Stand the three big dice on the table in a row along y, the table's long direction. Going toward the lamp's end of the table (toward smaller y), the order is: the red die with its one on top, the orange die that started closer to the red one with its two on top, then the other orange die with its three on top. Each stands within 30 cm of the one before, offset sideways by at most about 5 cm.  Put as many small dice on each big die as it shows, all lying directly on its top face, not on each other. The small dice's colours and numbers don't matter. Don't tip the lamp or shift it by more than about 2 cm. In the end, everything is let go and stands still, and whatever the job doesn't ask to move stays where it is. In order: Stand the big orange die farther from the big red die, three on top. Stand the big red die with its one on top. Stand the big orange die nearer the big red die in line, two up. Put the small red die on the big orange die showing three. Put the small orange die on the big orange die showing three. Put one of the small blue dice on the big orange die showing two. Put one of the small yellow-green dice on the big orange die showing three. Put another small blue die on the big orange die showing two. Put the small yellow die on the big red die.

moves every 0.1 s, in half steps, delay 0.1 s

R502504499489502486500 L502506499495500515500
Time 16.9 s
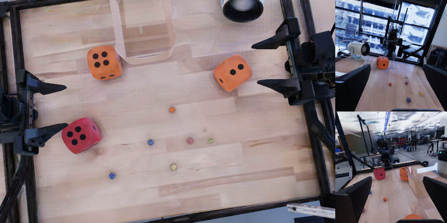C586 R548623284400499495495515599080 L445620262599496516515479403080

R501512497478502474500 L502512496492500529500
R503518498469508458500 L505520492488500544500
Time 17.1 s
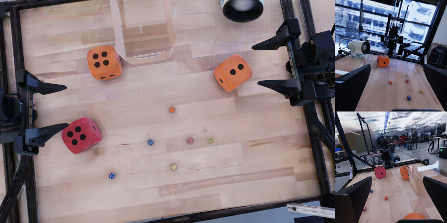C586 R548623283400504495496519598080 L445621262599503516516479404080

R505524497464512452500 L508528490484498553500
R507526493465516449500 L510530489485498557500
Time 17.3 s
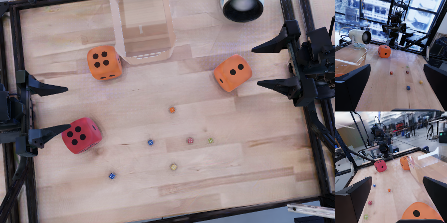C586 R548625283402519496502530595080 L446623261597519516520478405080

R510528494467522448500 L510530489485500557500
R511532488474526445500 L511532488485498557500
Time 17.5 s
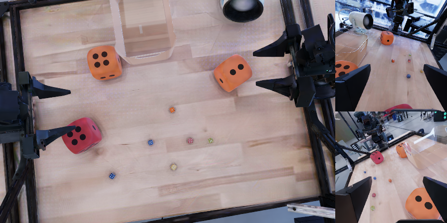C586 R549628282407536498514541590080 L447626260591539515526477406080

R512534490479530445500 L512534485483498558500
R515538486487536446500 L512536485483498558500
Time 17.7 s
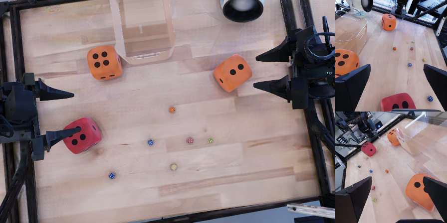C586 R551631281415553503530544585080 L448630259581558513531478407080

R517542486493540448500 L512538485483500558500
R517544486507544455500 L509540485483500558500
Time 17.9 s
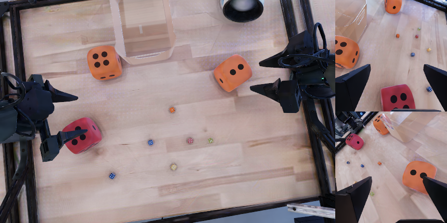C586 R552634279428568510549540578080 L449634257566574510536480409080

R517544486515546460500 L509534485482498557500
R517546486528546470500 L506536484483498558500
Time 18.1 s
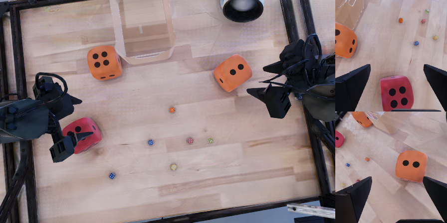C586 R554639278442579522566528570080 L450638256549587505540483410080

R515544490536544479500 L506534484485500557500
R510542494548534493500 L502534485485500557500
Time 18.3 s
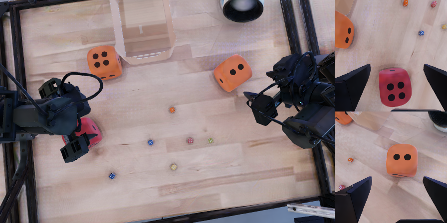C586 R556644276456581539578514561080 L450641254531595500544486411080

R510542496554530503500 L499534487483498558500
R503538501557516518500 L497530488483498558500
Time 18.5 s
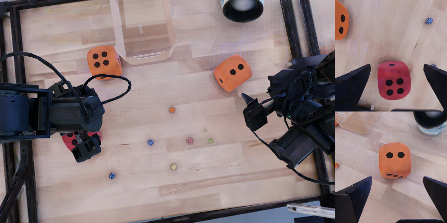C586 R557648276463573557585502552080 L451645253511599495547491412080

R497534507555504527500 L494528487485500557500
R493524512546492527500 L491522489485500547500
